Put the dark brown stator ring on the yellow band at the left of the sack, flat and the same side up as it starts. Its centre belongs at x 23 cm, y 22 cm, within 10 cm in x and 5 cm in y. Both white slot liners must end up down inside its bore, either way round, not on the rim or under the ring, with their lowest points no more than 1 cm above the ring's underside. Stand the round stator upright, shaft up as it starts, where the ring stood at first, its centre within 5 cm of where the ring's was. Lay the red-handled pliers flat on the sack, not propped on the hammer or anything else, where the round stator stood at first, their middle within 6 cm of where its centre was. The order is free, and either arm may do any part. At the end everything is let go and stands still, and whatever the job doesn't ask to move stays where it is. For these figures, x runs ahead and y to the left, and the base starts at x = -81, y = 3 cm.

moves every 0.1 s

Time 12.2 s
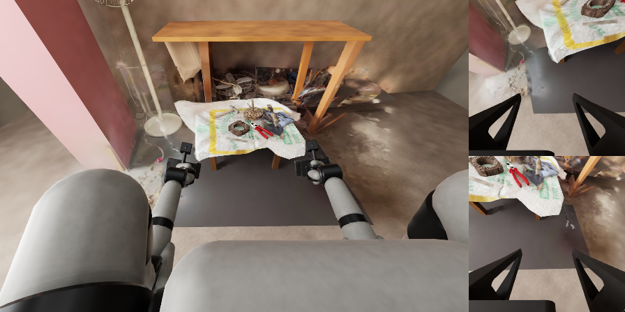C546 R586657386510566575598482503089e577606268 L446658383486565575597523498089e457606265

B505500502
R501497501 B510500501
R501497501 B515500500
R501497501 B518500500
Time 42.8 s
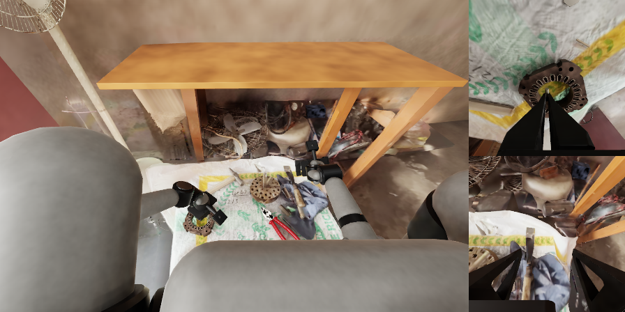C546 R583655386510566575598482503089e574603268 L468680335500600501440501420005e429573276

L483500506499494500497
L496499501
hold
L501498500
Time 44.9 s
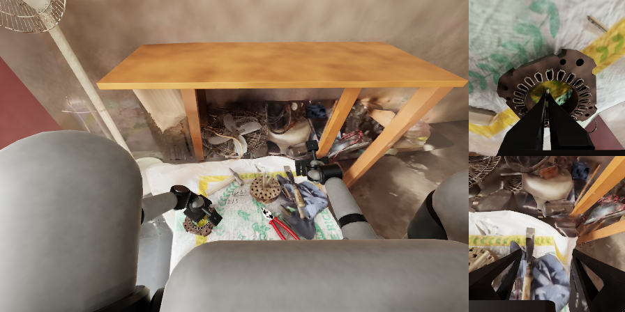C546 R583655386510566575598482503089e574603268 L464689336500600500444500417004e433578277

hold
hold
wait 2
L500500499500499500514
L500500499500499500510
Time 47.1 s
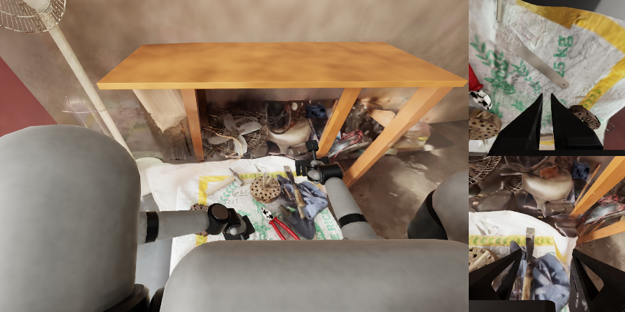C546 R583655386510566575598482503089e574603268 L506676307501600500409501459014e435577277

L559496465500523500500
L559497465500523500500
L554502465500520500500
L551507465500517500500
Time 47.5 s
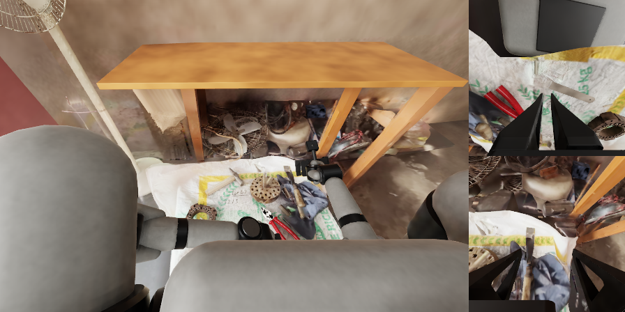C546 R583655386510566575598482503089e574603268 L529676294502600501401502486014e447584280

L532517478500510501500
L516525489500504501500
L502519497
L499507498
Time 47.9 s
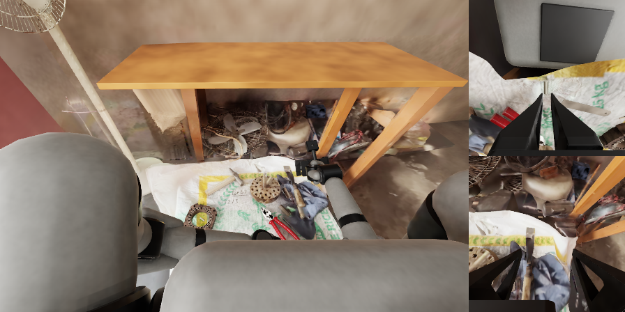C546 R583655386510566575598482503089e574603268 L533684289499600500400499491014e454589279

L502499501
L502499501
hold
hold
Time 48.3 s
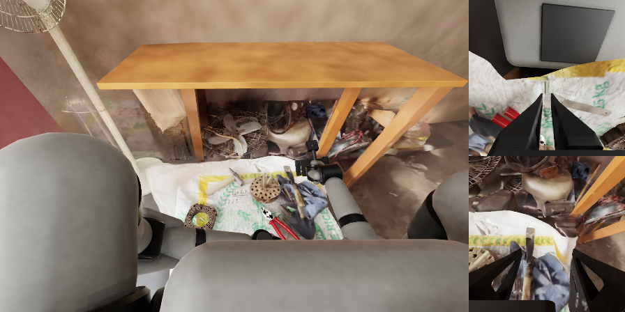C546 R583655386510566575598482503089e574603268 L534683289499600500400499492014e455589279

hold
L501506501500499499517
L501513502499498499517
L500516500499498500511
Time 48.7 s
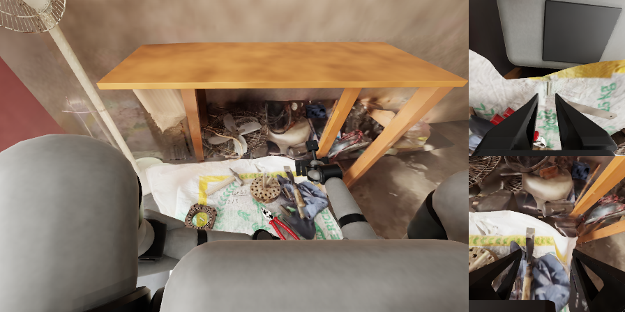C546 R583655386510566575598482503089e574603268 L534686290501600500400501490029e456590278

L500513499
L502509498
L502507500
L500504500
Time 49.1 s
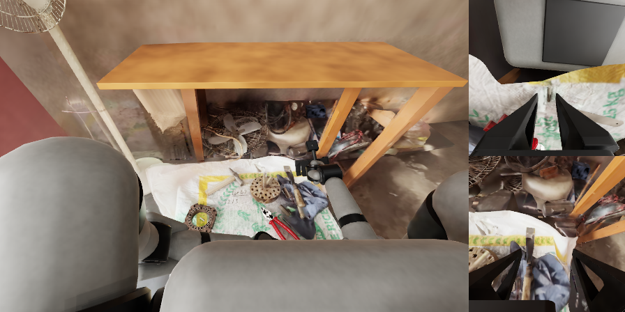C546 R583655386510566575598482503089e574603268 L535690290501600500401501490030e458591278

hold
hold
hold
L500501499500500500470
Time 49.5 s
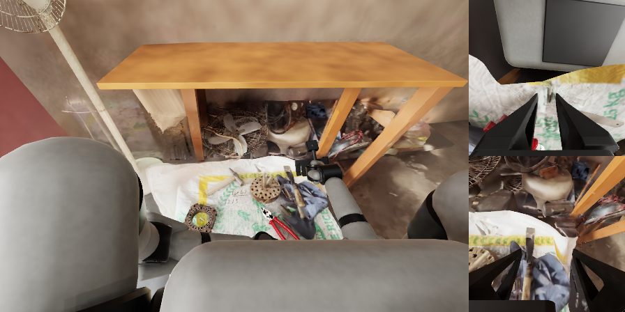C546 R583655386510566575598482503089e574603268 L535690290501600500401501490024e458592278

L500501499500500500470
L499501500500500500483
hold
hold
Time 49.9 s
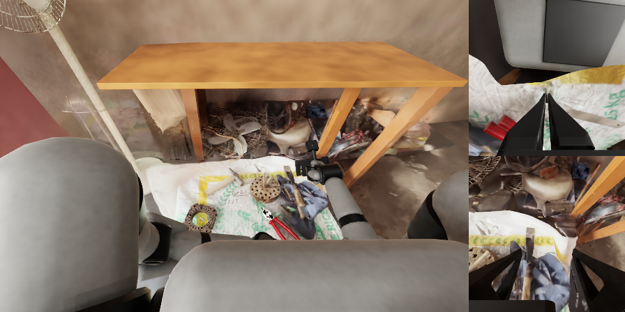C546 R583655386510566575598482503089e574603268 L535690290501600500401501490004e457591278

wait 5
L499488500
L499476500
L485470511500494500497
L467473520500487501497
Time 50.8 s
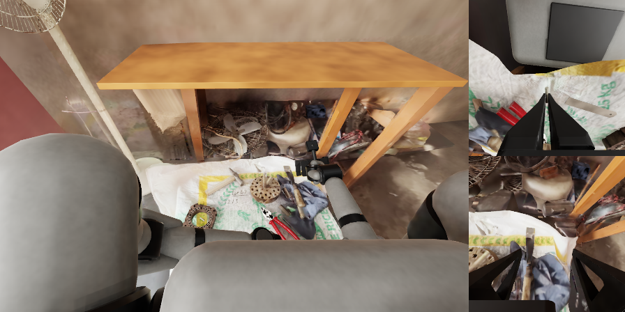C546 R583655386510566575598482503089e574603268 L534681291504600500401504486004e452588278

L444488529500482503497
L435497536500479503497
L433501537500478502497
L436500535499479501497
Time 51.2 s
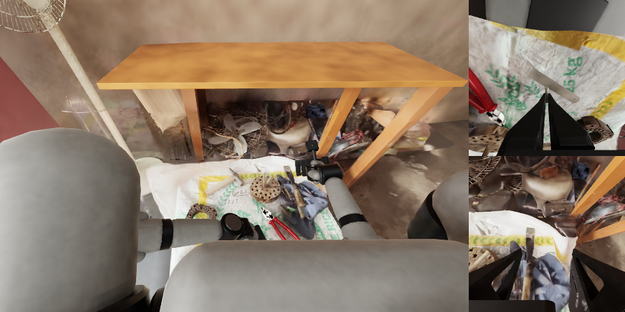C546 R583655386510566575598482503089e574603268 L510680305501600500408501460004e438580277

L439499535500479501497
L439498535500479501497
L439498534500479500497
L439499536500479500497
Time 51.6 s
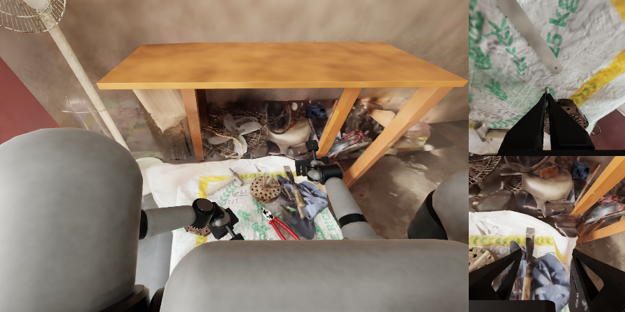C546 R583655386510566575598482503089e574603268 L487680319501600501424501435004e430574274

L438500534499479501497
L442500531499480501497
L456499525499486500497
L465500519499491500497
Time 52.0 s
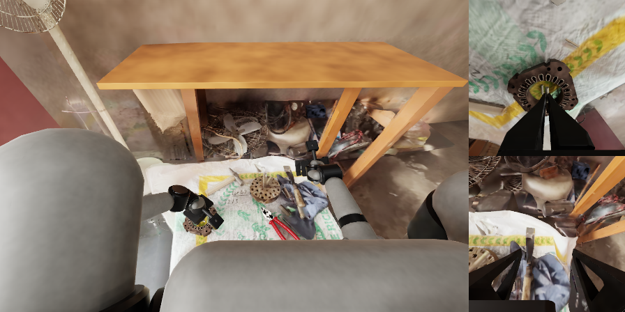C546 R583655386510566575598482503089e574603268 L464680331500600500441500419004e426571274

L485499508499496499497
L497498503
L504498500
L505498500
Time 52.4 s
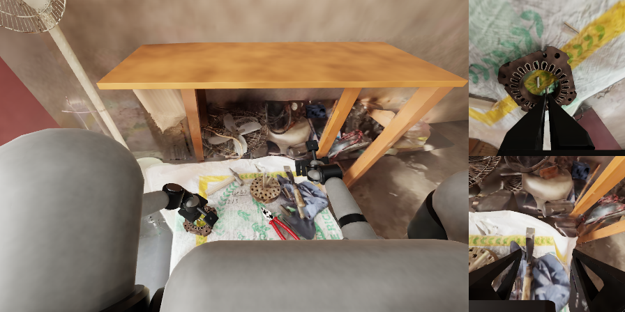C546 R583655386510566575598482503089e574603268 L460681332499600500443499417004e426571274

L504498500
L504498500
L503498501
L502498501
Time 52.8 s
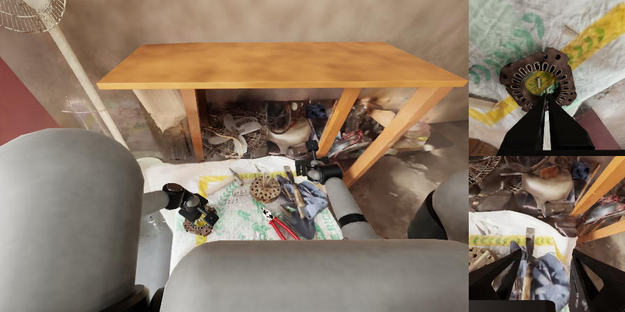C546 R583655386510566575598482503089e574603268 L461681332500600499444499417004e426571274

hold
hold
hold
hold
L500507500
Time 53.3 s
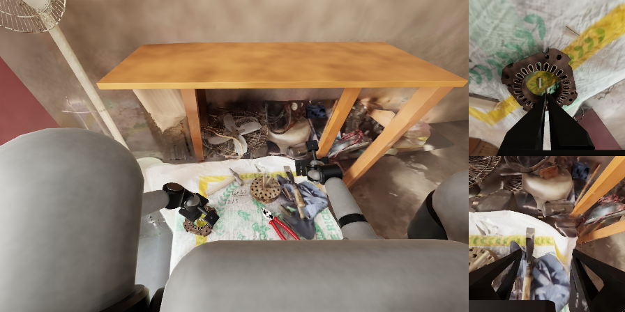C546 R583655386510566575598482503089e574603268 L461681333500600499444500417004e427571274

L500515500
L501519499
L503519497
L503516497
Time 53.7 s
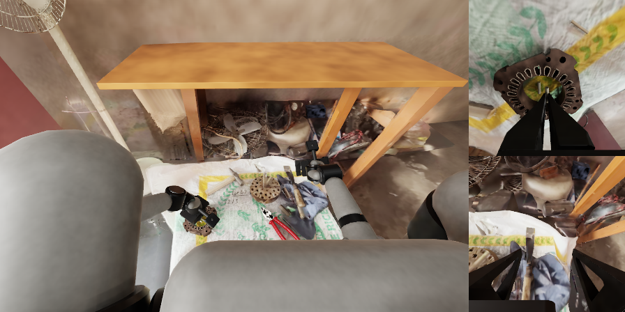C546 R583655386510566575598482503089e574603268 L462686333500600499444500417004e429574275

L502513499
L501508499
L501504498
L501503498
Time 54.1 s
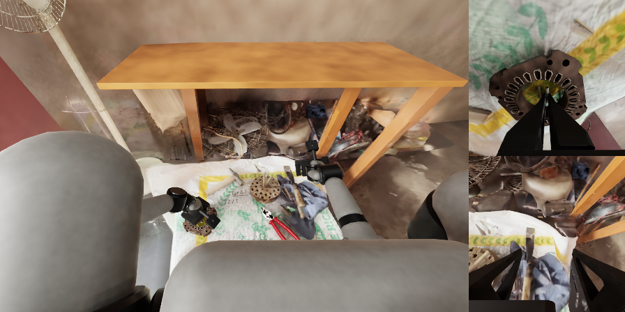C546 R583655386510566575598482503089e574603268 L462688333500600499444500417004e430576275

L500503498
L500502499
L500502499
L500502499
hold
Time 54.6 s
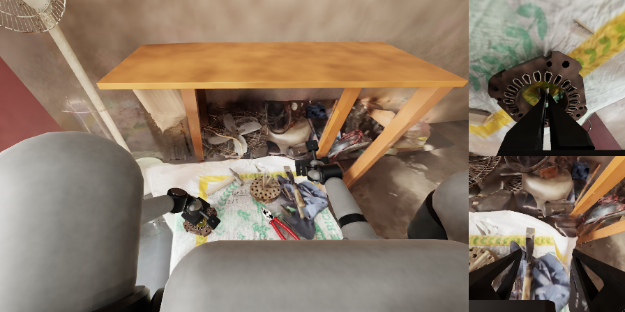C546 R583655386510566575598482503089e575603268 L462689333500600499444500417004e431576275

hold
hold
hold
R490502491495491500467 L500500500501500500514
R481503482491482499467 L500500500501500500510
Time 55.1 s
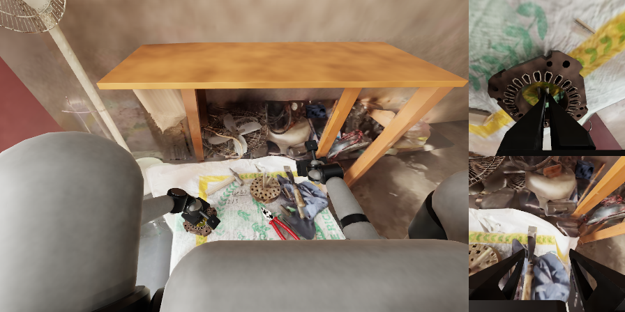C546 R581654384505568573598482510068e577602267 L462689333501600500443500418010e430576275

R478504476489477498479 L499487499500500501508
R480508473488477498500 L499475499
R480509473487478498500 L495461503
R480506475488478498500 L487455506
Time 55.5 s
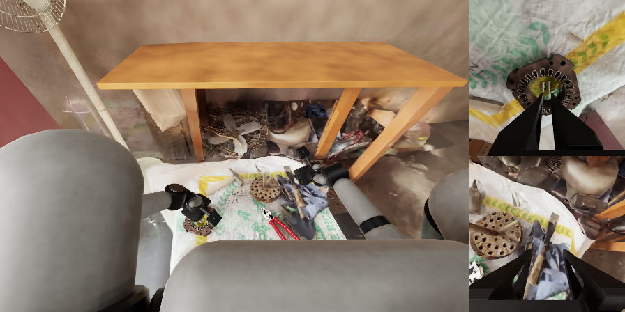C546 R571658374485579559589484543055e589597264 L464679333502600501443502418014e426571274

R480500479489477498500 L475455514
R481499479489477498500 L467459519
R483500478489478498500 L465468520
R483501478489478498500 L467472522
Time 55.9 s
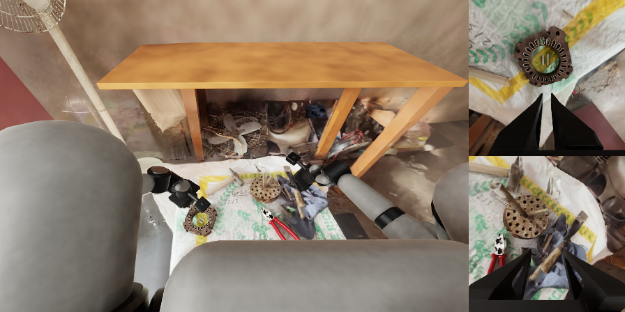C546 R562659364470588538570494571055e598589267 L453665340501600501443501418014e421561274

R483500480490478498500 L481485512
R482499483491478498500 L493494502
R493499491495488498500 L499498498
R501498499499496499500 L499499498
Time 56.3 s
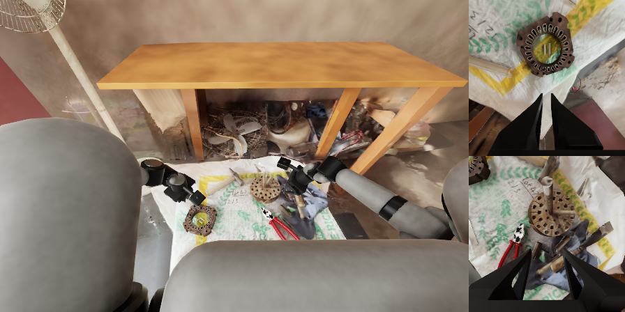C546 R555659357464591521552501586055e601583271 L450662343500600502443502418014e420559274

R502499500 L498499498
L499499497
L499499499
hold
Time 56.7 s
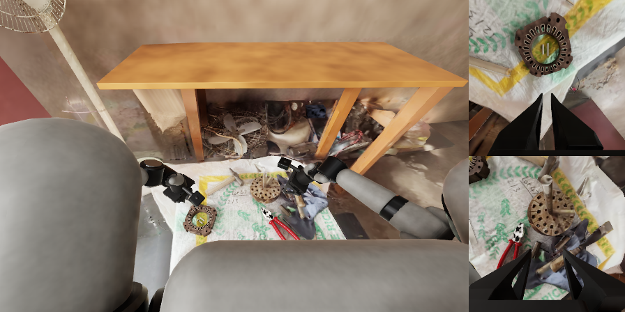C546 R555659357464591521552500586055e601582272 L449662342500600501443501418014e420559274

hold
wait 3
R489503509499501496493
R477507517498501492493
R461506524499500491495
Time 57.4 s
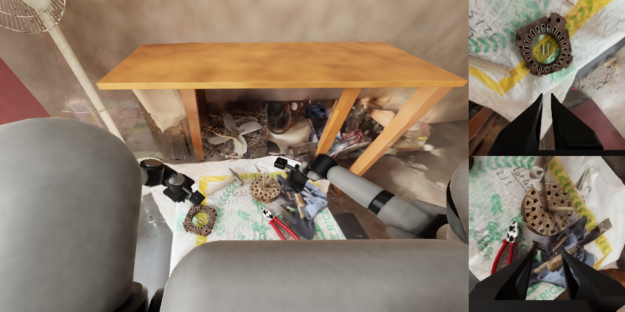C546 R553663361473594519552498585049e595583277 L449662342500600501443501418014e420559274

R455505525500500491500
R459503527500500491500
R465504525500501492500
R470502519500501496500
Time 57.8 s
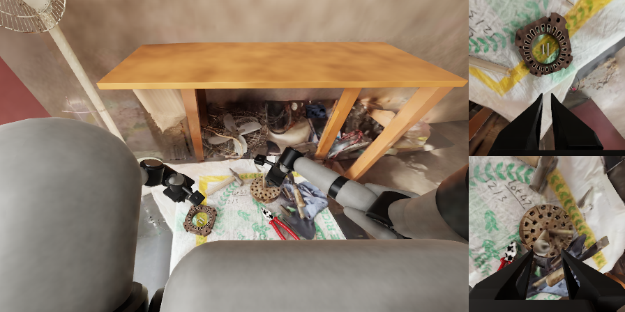C546 R539665369484597518551493585048e579584289 L449662342500600501443501418014e420559274

R474500514
R486500508
R495500503
R499499502
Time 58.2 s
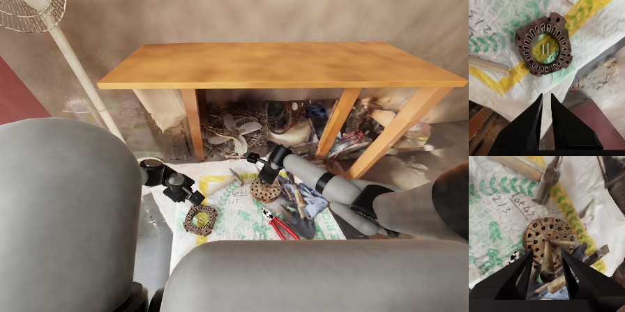C546 R533666371484597517551494586048e573583292 L449662342500600501443501418014e420559274

R500499502
R500499502
R500499502
hold
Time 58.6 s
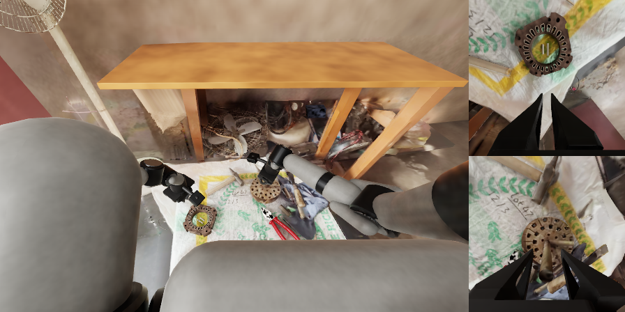C546 R534666372484597518552493585048e573583292 L449662342500600501443501418014e420559274

hold
hold
R500500500500500500460
R500500500500500500460
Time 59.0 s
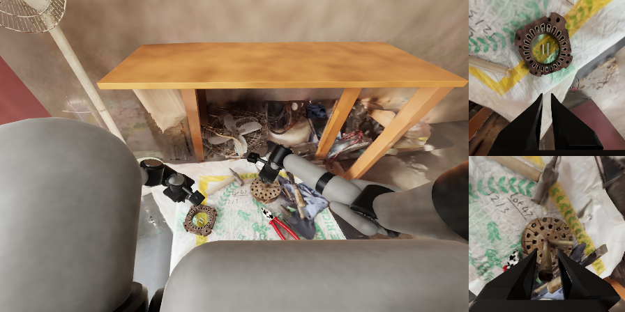C546 R534666372484597518552493585026e573583292 L449662342500600501443501418014e420559274

R500500500500500500464
R501500500501500500484
R501500500500500500484
R500501500500500500484
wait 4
R500491501
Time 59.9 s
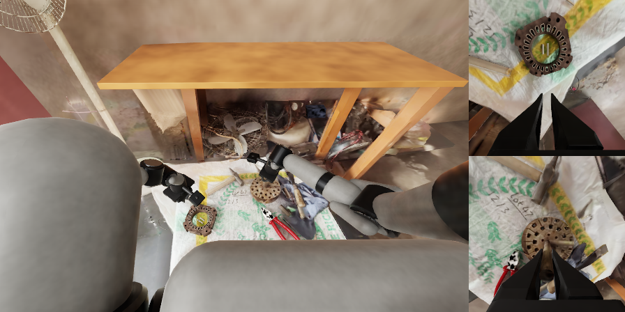C546 R533666372484597518551493585016e573583292 L449662342500600501443501418014e420559274

R500483500
R502485501
R498487504
R497488507
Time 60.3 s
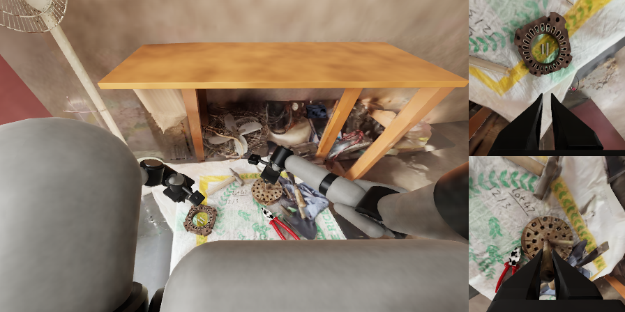C546 R535665369486598517551493586016e575583291 L449662342500600501443501418014e420559274

R497488508
R496488508
R497488508
R497488508
R497489508
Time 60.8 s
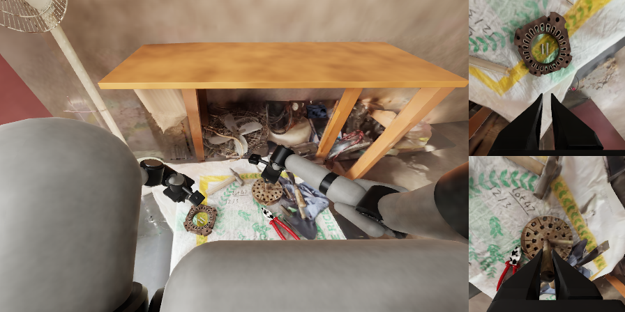C546 R536665369486598516552494585016e575583291 L449662342500600501443501418014e420559274

R496490508
R496492507
R497492507
R497493507
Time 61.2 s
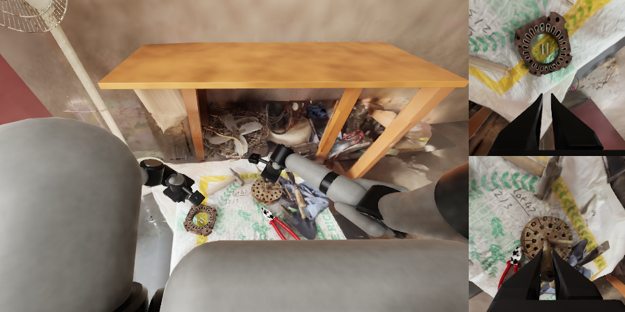C546 R535664369485598516552494585016e576583292 L449662342500600501443501418014e420559274

R498494506
R498496504
R498499501
hold
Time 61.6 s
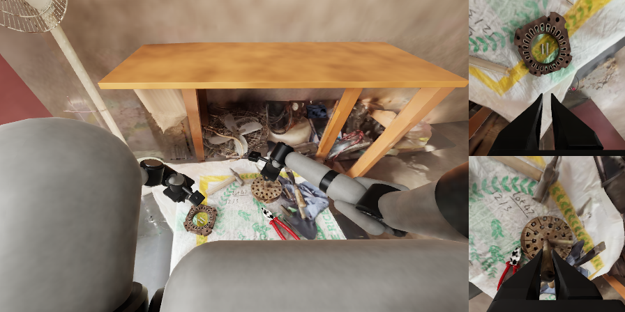C546 R535663370485597517552493585016e576582292 L449662342500600501443501418014e420559274

hold
hold
R499484498
R497468497
R485469481
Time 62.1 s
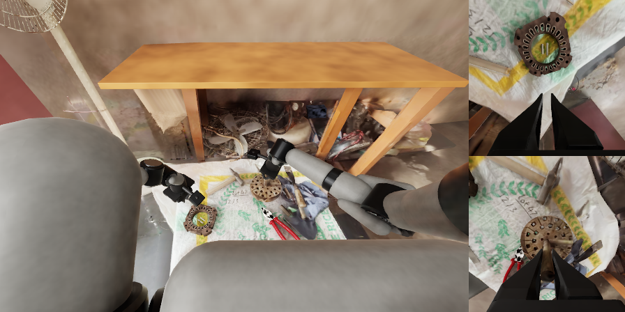C546 R533655369485597517552493585016e578582291 L449662342500600501443501418014e420559274

R476479468
R469497453
R467512443496500500490
R469517440495501500490
